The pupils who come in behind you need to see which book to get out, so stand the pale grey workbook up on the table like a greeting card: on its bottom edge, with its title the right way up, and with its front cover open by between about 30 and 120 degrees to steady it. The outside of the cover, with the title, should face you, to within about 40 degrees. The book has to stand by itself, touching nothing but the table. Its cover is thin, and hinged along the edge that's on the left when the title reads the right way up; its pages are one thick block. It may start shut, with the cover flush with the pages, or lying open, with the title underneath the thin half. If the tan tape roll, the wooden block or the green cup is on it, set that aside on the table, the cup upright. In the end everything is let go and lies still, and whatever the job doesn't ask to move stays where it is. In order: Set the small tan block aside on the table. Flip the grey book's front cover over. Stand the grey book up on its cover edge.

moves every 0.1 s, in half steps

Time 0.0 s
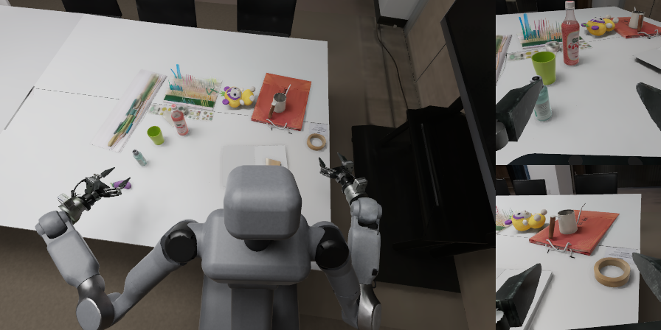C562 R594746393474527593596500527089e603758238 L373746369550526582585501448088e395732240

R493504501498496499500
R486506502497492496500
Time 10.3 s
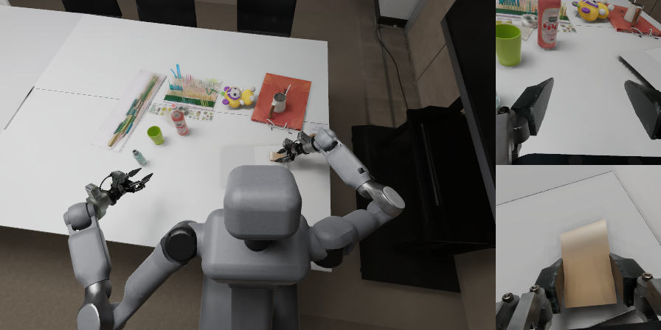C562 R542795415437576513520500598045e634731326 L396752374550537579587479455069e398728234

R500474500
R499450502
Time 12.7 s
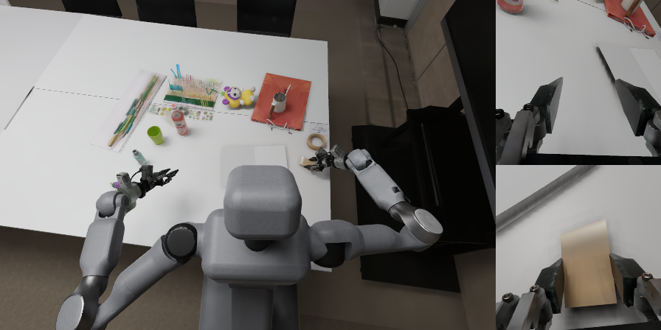C562 R582798409445576534553500585045e649716298 L424758378551549571584455470051e391712235

R500506500498500499524 L551512505487498494500e475462523
R504476497500500500521 L552510508489500495495e470450529
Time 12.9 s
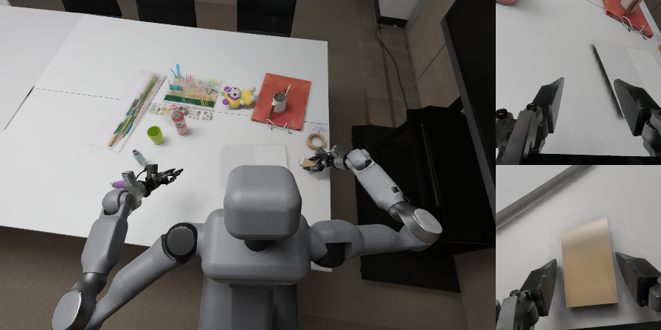C562 R582798408445577534553500585063e649715298 L429759379552550569583451473049e389709238

R506442496500500500508 L549516505487500496500
R493414505496508503500 L547516505487498494495
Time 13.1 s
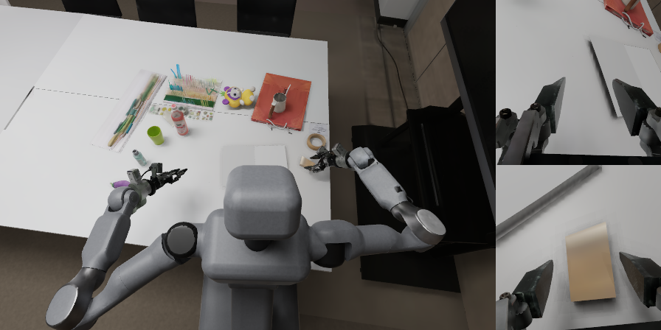C562 R583792408445577533554502584067e650713297 L434761380552552568582449477046e386706241

R476404512493516505500 L551516505487500494500e472468538
R453414519489522508500 L551516505487500494500e470460543
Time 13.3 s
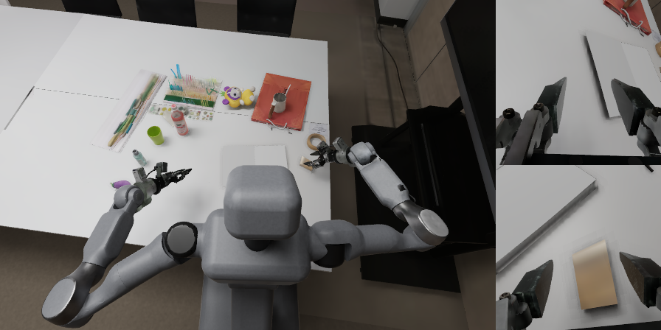C562 R580783409446577534560507579067e650711298 L439762381553554566581445480044e383703244

R441426524487528509500 L547518504487500496500
R429432525486528511495 L545520505487498494500
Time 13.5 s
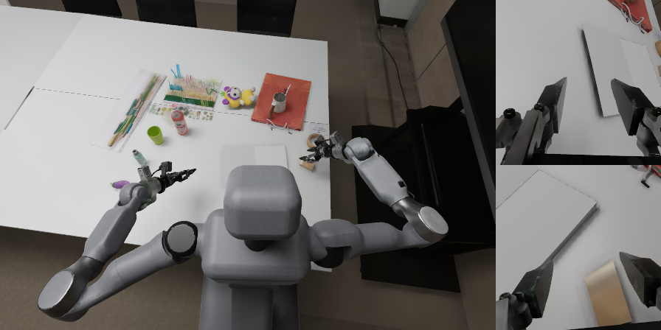C562 R573777411446576535566513574067e650709301 L443764381554556564580442483044e381701248

R437434522482532509495e497364559 L548518506487498494500
R438428525478540509494e487344567 L547522505487500494500e476480553
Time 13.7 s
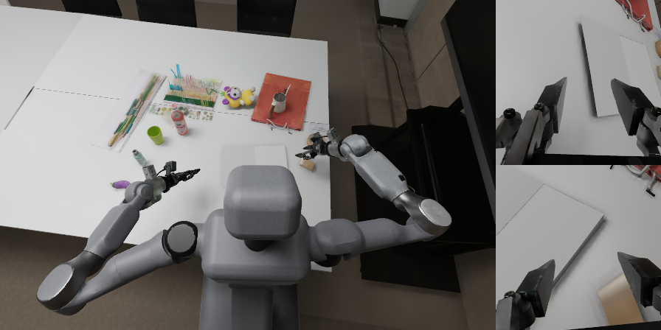C562 R567773413445575536570518570063e650702305 L448766382555557562578439487044e379700253

R433420527473546509500e478344570 L547520508489500495500e477480555
R435420528470552507500e471354571 L542526505487498494500
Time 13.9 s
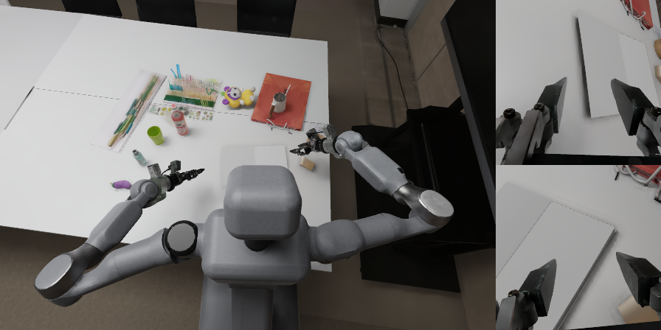C562 R560768415444574537575526561061e649695310 L452768383555558560577437490044e376698258

R442422527468556506500e466368568 L543526504487498494500
R446434522469550504500e464390563 L541530503486498493500
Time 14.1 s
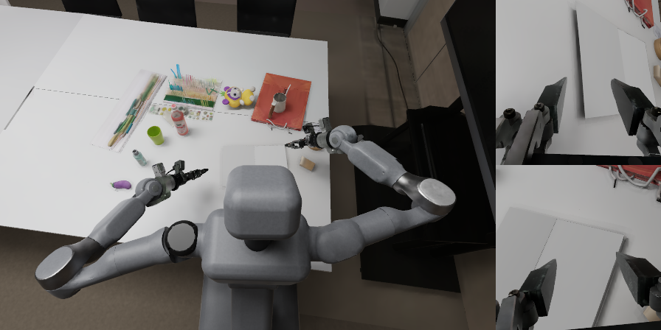C562 R555762417448576538583534545061e646685316 L457771383556559558575434494044e375698264

R445446521473544504500e461414559 L543528504487500494500
R445462520479536505500e461438555 L540528505487498494500
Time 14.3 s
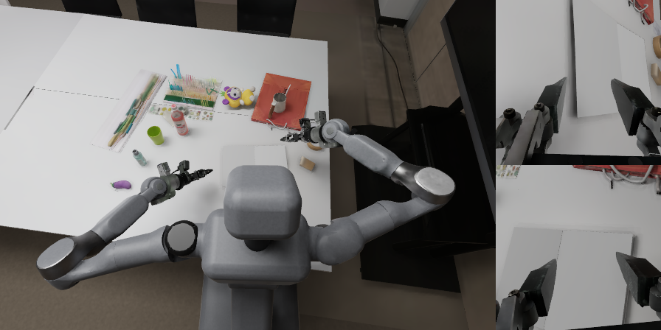C562 R549757420452579539587540527061e642677322 L461773384558560555573432497044e373697270

R446476518483530507500 L537530507487498494500
R456486516486526506500 L531526505488498496500
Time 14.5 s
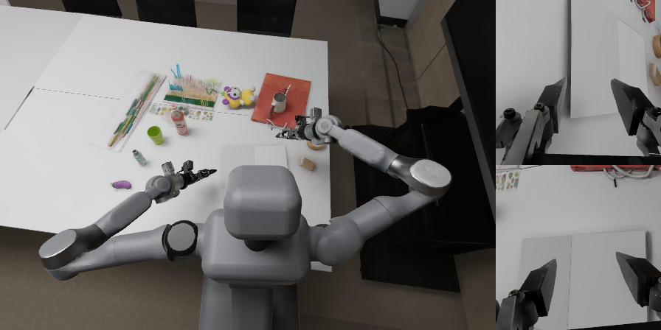C562 R544755421454580539588544515061e639673327 L465776384559561553571430501044e372697275

R461488516488522505500 L522522504490498497500
R471490512491516504500 L516514504
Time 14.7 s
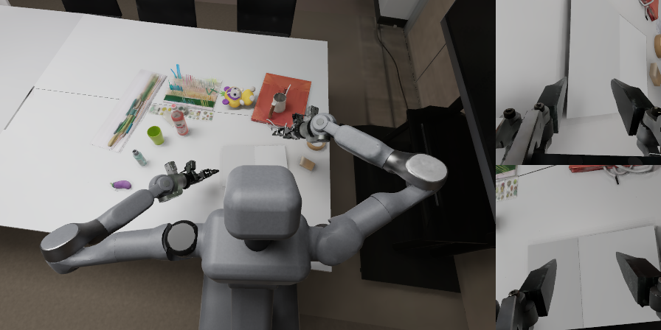C562 R540754422455580538588547506061e637671330 L468777385559562552571429503044e372697279

R482492509495510502500 L508512502496500498500
R492494507 L502508501
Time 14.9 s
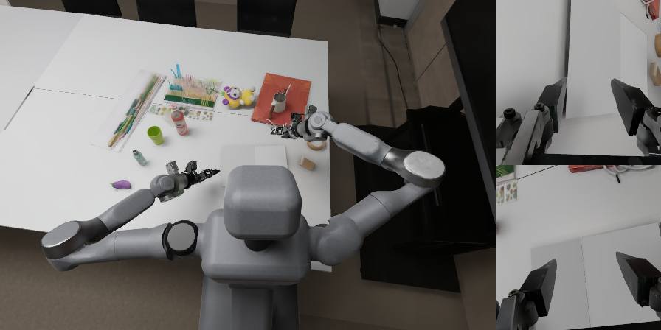C562 R538753422455581538588547502061e635671331 L469778385560562551570429504044e372697280

R497496505e501508503 L499504502
Re504510500
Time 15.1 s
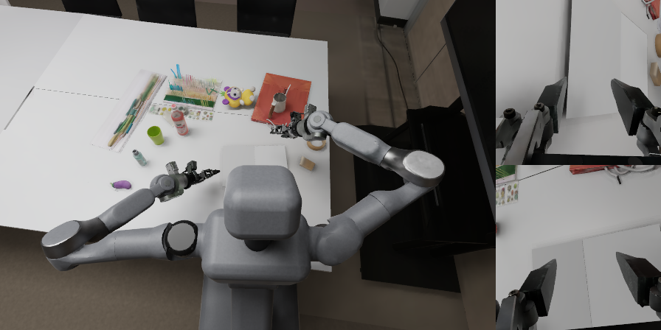C562 R538753423456581539588547502061e635671332 L469778385560562551570429504044e371697281

hold
hold
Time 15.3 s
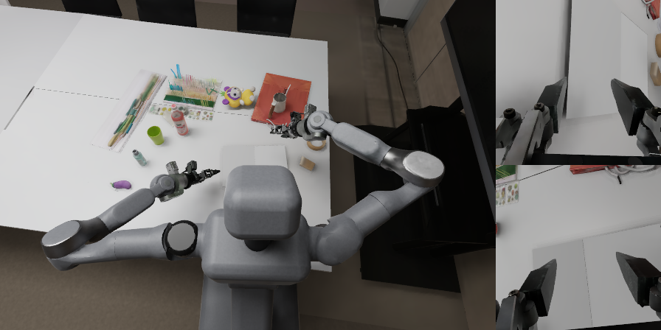C562 R538753423455581539588547502061e635671332 L468778385560562551570429504044e371697281

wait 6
L504528509
L510556516502502501500
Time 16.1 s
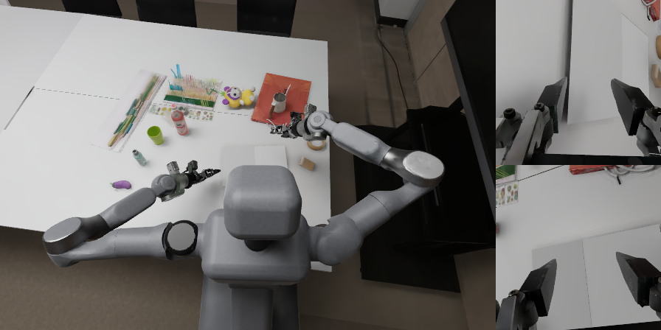C562 R538753423456581539588547502061e635672332 L469781387560561552570429504044e371697285

L510564512
L520558514
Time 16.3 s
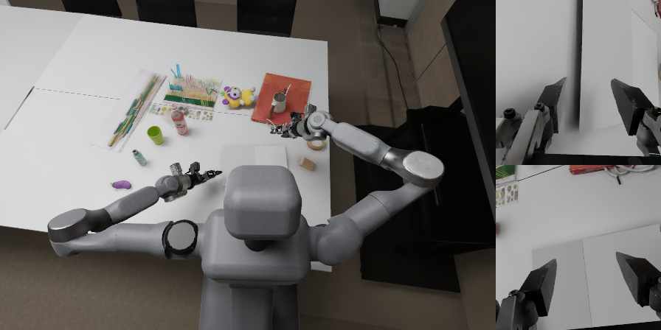C562 R538753423456581539588547502061e635672332 L471788388560561551570429503044e371697293

L533552519
L544528515
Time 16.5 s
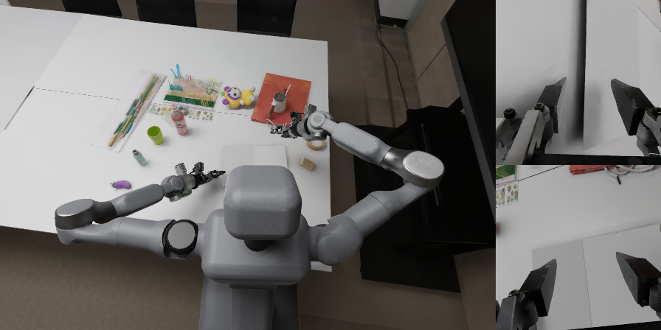C562 R538753423456581539588547502061e636672332 L475792390560562551570429503044e372697301

Re504516500 L545506513
Re504518500 L541470512499502502500
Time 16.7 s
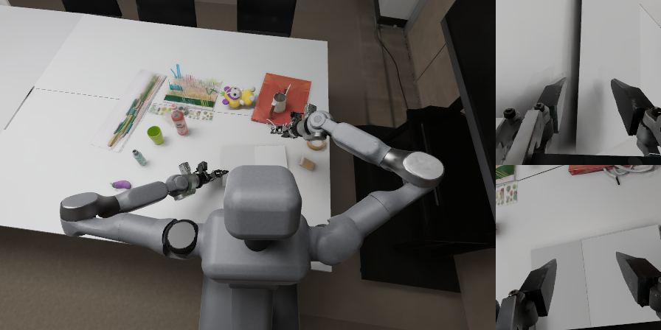C562 R538753423456581539588547502061e636673332 L478792392559563551571430505044e373697306

L537444507
L538426508502502505500
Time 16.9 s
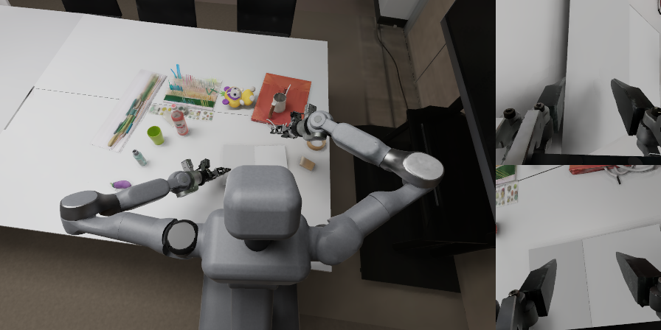C562 R538753423456581539588547502061e636673332 L481787392558564550572431505044e373697307

L541426507503502508500
L542430505504504506500
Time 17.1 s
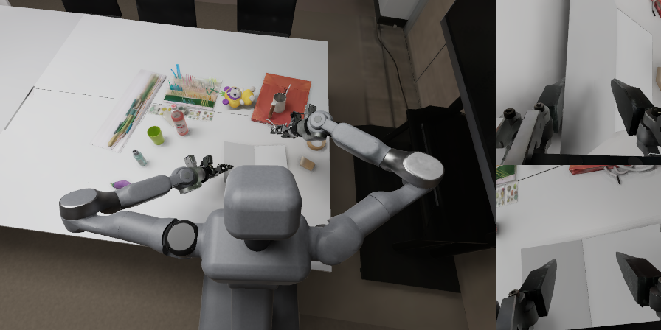C562 R538753423455581539588547502061e636673332 L485781393556566550574433505044e374695309

L546438503502504510500
L552440504502504514500e520468564
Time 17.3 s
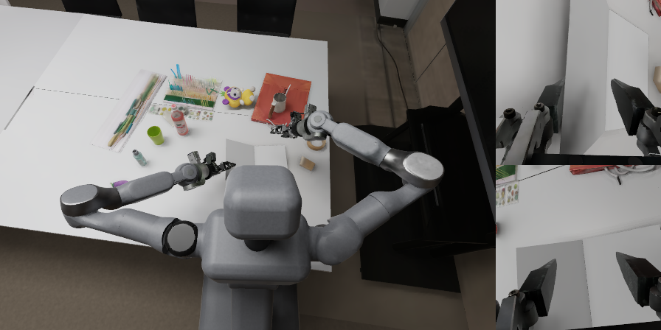C562 R538753423456581539588547502061e636674332 L488776394553569550577437506044e375694313

L561434504504504515500e527462576
Re504514500 L539456502504504511500
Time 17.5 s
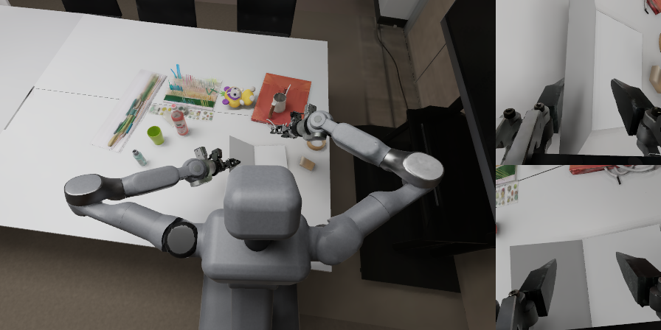C562 R538753423456581539588547502061e636674332 L494771394550571550580441504044e377690320

Re504516500 L545462500502504510500
L553462502500500513500
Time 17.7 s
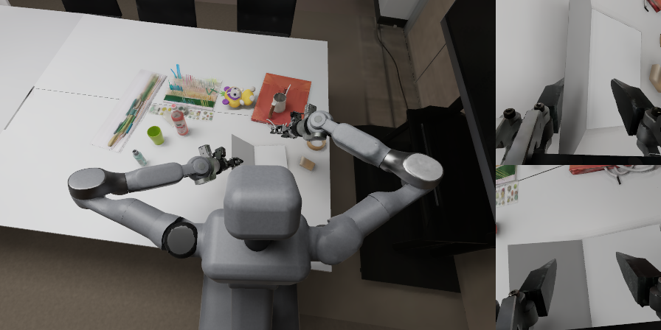C562 R538753423456581539588547502061e637675332 L497768394546574549583445506044e381688327

L570448504504504515500
L546466503504504511500
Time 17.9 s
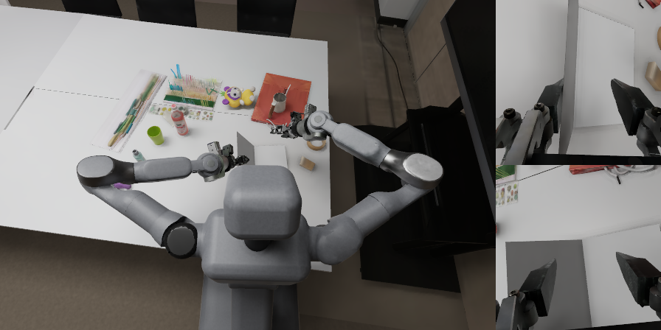C562 R538753423456581539588547502061e636675332 L504764394543576549586449504044e386684336

R473498504 L548474506504504511500
R444496510 L557480506500500513500e566492582
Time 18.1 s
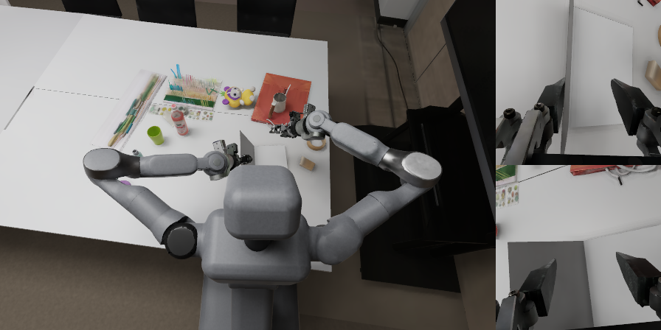C562 R535753424456581539588547502061e635675334 L508763394539578549588453504044e392682342

R428494511 L577470507503502513500e582498590
R457498505e482522531 L547482504502500505500
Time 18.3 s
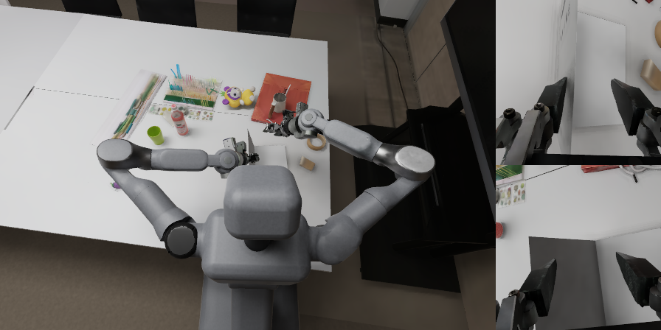C562 R529752425456581539588547502061e632674339 L514760394536579549590457504044e399681351

R465514507e487538530 L547490504501502507500
R456530512 L558498505501500512500e577514565
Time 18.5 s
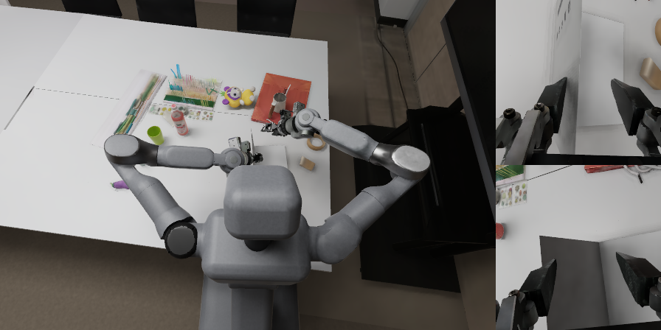C562 R526754426456581539588547502061e630677341 L519761395533581549592460504044e405682355

R456530507 L563492505503502508500e570528557
R472540506 L529466496499500497500
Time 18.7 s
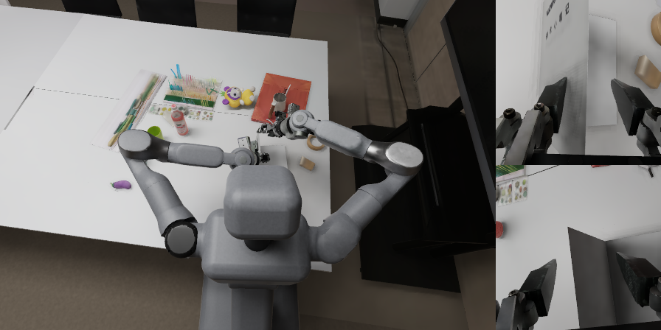C562 R522757427456581539588547503061e628679345 L524760394532582548593462503044e410683360

R484554510e492556521 L504436493500500491500
R491552504e496562516 L497438496504500493500e474514485
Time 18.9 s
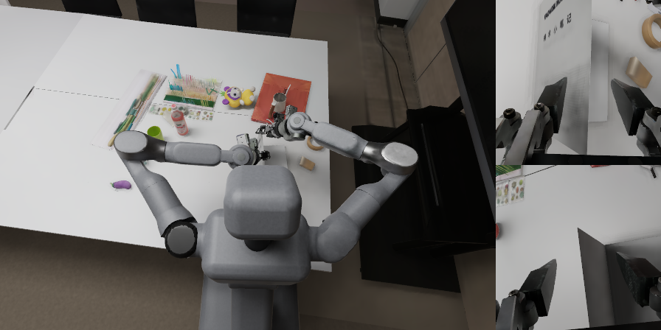C562 R521762428456581539588547503061e627683346 L524753394533581549591460504044e408684359

R490528497 L471460504503500490500e445540463
R494504499 L447474507500500482500
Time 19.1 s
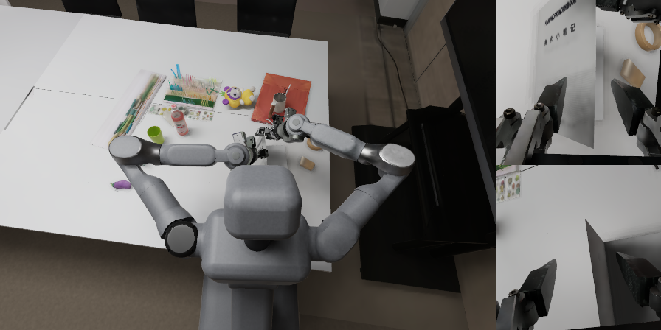C562 R520764428456581539588547502061e627686347 L520750395537579549590456503044e403687355

L445478511501498485500
R511506501501502503480e514530489 L447488507500500487500
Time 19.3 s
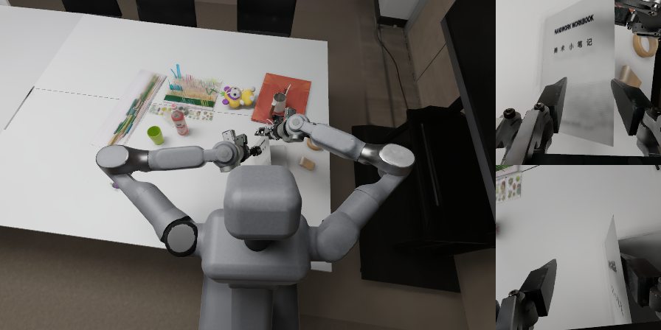C562 R520764428455580539588547503058e627687347 L515748396541577549587451504044e394690347

R522512504501502507480e523540480 L441496511501502485500e426544411
R527516500497502510486 L432500515501498485500e430546407
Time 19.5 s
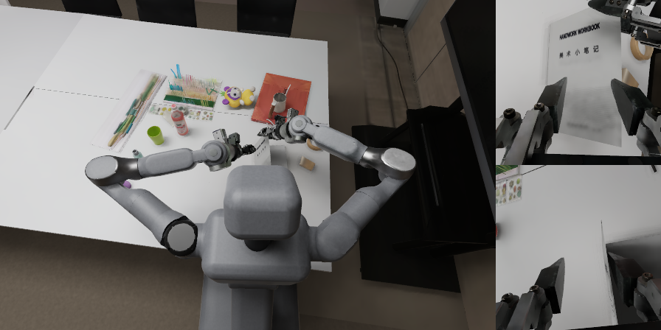C562 R523765428453579539587550502043e630691345 L508748398545574550584446503044e387694338

R529516501498500508479 L436504503499500488500
R531514505498500508482 L432506497500500491500
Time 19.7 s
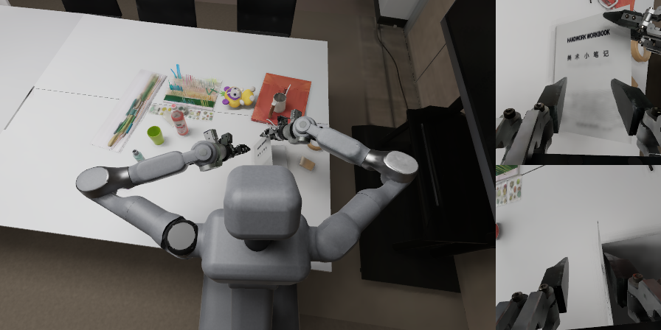C562 R525766429451578539585553503032e632692343 L502749398548572549582443503044e381697328

R531516505498502508488 L434508498501498494500
R528516503500502509483e519526476 L442510491
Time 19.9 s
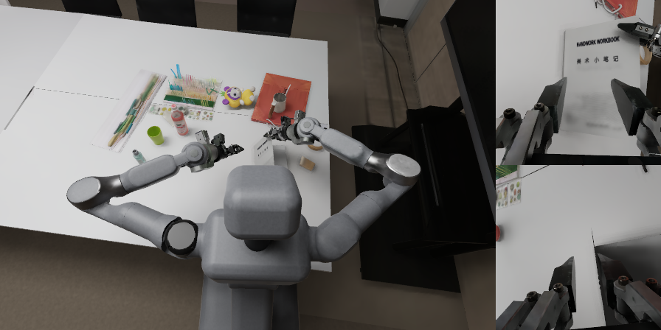C562 R528768429449576539583555502023e634694340 L495749398549571550581441504044e377697320

R521516499498502508486e518526478 L451510487
R518514500498502508490 L458510486
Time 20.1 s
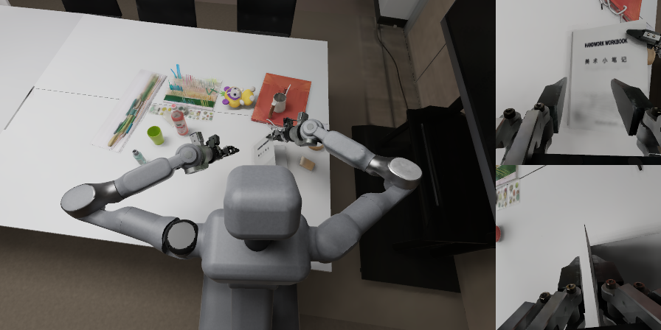C562 R530769429447575539582558502013e635696338 L490750397549571550581441504044e375697314

R513508502499500506500 L467510490
R513508500 L473508491
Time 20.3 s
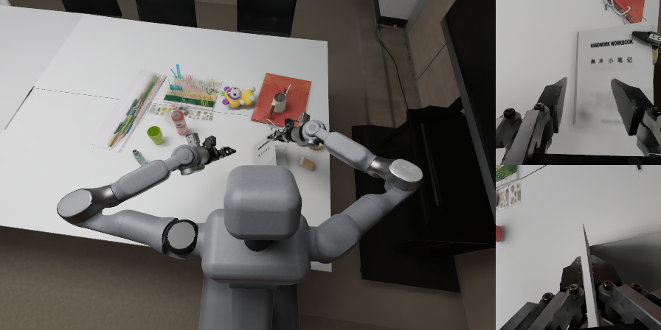C562 R531770429445574539581559501011e636697337 L487751396549571550581441504044e374697310

R509504500501500503500 L484506492
R509504500500500504489 L486504493
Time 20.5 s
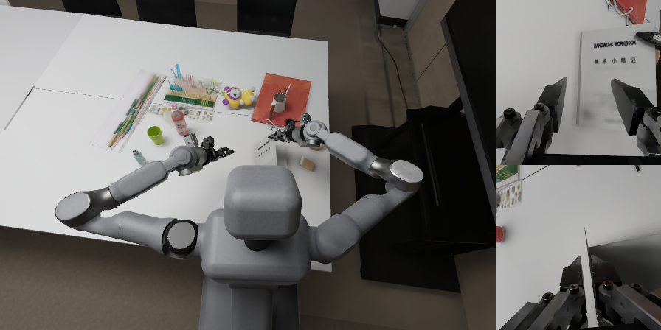C562 R531770429444573539580560502009e636697336 L485751396549571550581441504044e373697307

R512508499499502506489 L487504494
R513508500499502506494 L485504495
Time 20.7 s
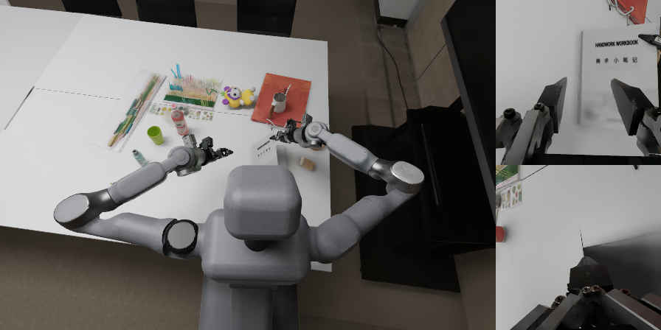C562 R532771429443572539579562501001e637698335 L484752395549571550581441504044e373697306

R511508501499500506500 L486504493
R511506501499500506500 L486504493
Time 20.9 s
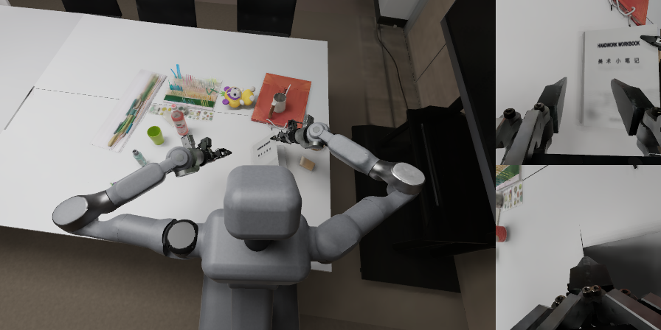C562 R533772429441571538577563502001e638699334 L482752395549571550581441504044e373697304

R511506501 L487504494
R509504500 L494502495
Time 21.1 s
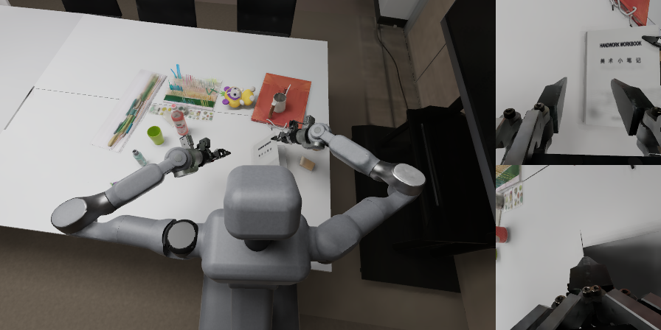C562 R534772429441571539577564501001e638699334 L481752395549571550581441504044e372697302

L497502496
hold
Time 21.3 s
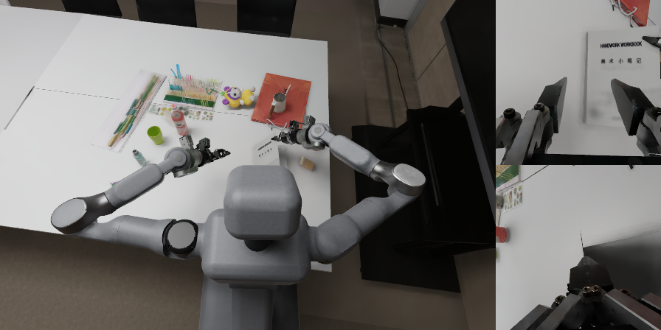C562 R534772429441571539577564501001e638699333 L481752395549571550581441504044e372697302

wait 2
R496484494508500502500
R496468487517498502500
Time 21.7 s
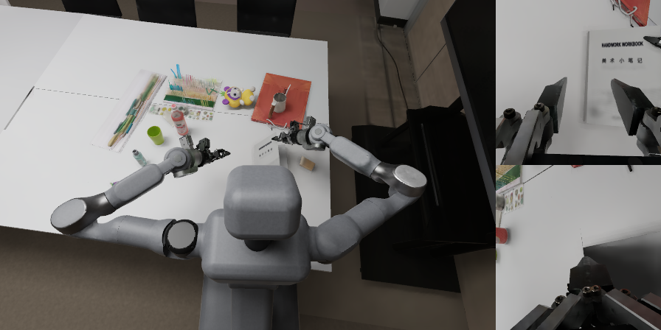C562 R535771429441569541577564504001e640699332 L481752395549571550581441504044e372697302

R483448476528494503500
R475434470534492504500
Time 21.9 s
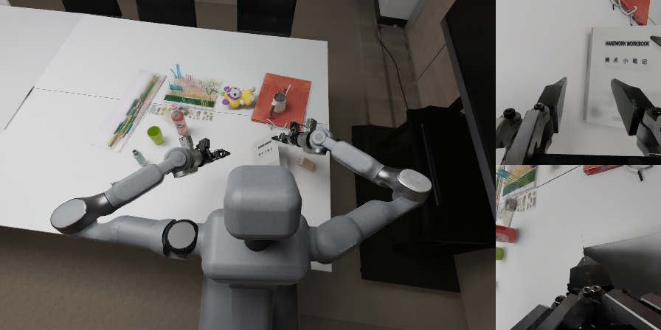C562 R533766427439564547576563512001e642699328 L481752395549571550581441504044e372697302

R463434466534486504500
R458440468532484503500
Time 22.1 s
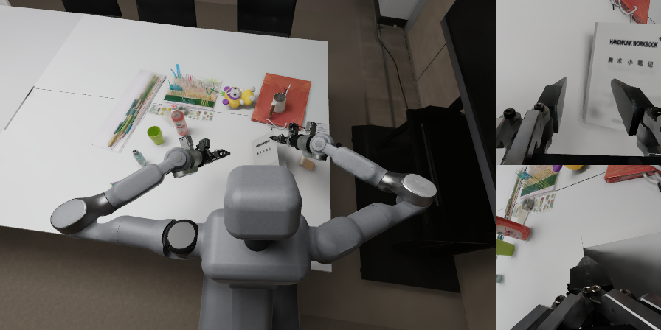C562 R530760424436557551575562524001e644699324 L481752394549571550581441504044e372697302

R457444474531482505500
R457448474530480506500
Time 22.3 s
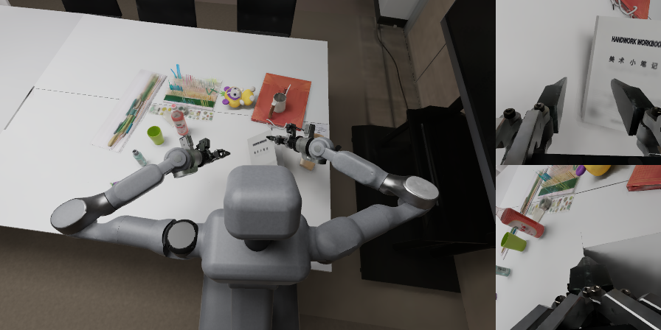C562 R526754421432551553572559536001e645699322 L481752394549571550581441504044e372697302

R462454474530480506500
R463458475530480506500e506518483
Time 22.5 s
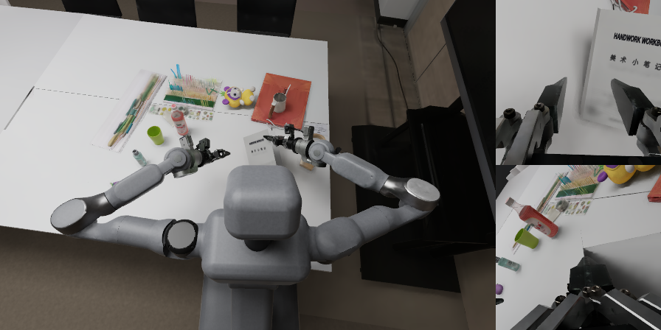C562 R522750419427543553568556548001e645699320 L481752394549571550581441504044e372697302

R469464473530478508500e506518483
R472466475528478512500
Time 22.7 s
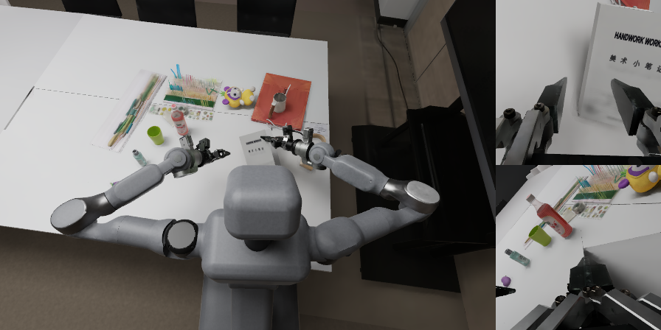C562 R518746416421535551561552560001e646701319 L481752394549571550581441504044e372697302

R480470477526480511500
R487476478526480511500
